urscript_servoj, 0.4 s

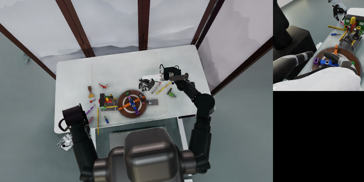R joints 87 -20 -8 48 -25 45 3, 439 -28 230, -64 64 -43, 76 60 -24, 19, tips -29 133 183, -35 169 191, -34 130 137, -57 133 135, -75 133 133. L joints -93 19 88 -114 -66 37 -40, 272 379 23, 29 -46 -84, 60 77 -21, 26, tips 48 128 182, 54 170 189, 48 129 136, 70 130 131, 89 132 128. Camera 40 19 1244, 36 -2 -93, -8 -100 -2
servoj([1.5238, -0.3465, -0.1389, 0.8425, -0.4406, 0.7775, 0.0457]) # right
rq_move(202) # right
set_thumb([-0.029, 0.133, 0.183]) # right
set_index([-0.035, 0.169, 0.191]) # right
set_middle([-0.034, 0.130, 0.137]) # right
set_ring([-0.057, 0.133, 0.135]) # right
set_little([-0.075, 0.133, 0.133]) # right
servoj([-1.6272, 0.3373, 1.5352, -1.9878, -1.1499, 0.6447, -0.6897]) # left
rq_move(183) # left
set_thumb([0.048, 0.128, 0.182]) # left
set_index([0.054, 0.170, 0.189]) # left
set_middle([0.048, 0.129, 0.136]) # left
set_ring([0.070, 0.130, 0.131]) # left
set_little([0.089, 0.132, 0.128]) # left

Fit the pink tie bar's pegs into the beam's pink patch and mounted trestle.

rq_move(193) # right
set_thumb([-0.029, 0.133, 0.182]) # right
set_index([-0.035, 0.168, 0.191]) # right
servoj([-1.5880, 0.3158, 1.5055, -1.9469, -1.1718, 0.6496, -0.6827]) # left
rq_move(191) # left
set_index([0.054, 0.170, 0.190]) # left
set_ring([0.069, 0.130, 0.131]) # left
